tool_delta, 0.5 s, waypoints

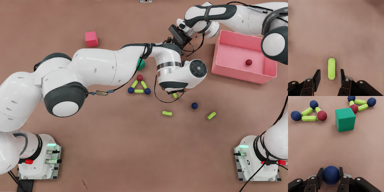R 128 1008 639, -60 72 -35, -51 0 86, 35. L 163 971 406, -8 98 18, 91 0 41, 42. Camera 1032, 0 93 36, 100 0 0

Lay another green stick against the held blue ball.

R502498497500500500465 L500500500500500500499
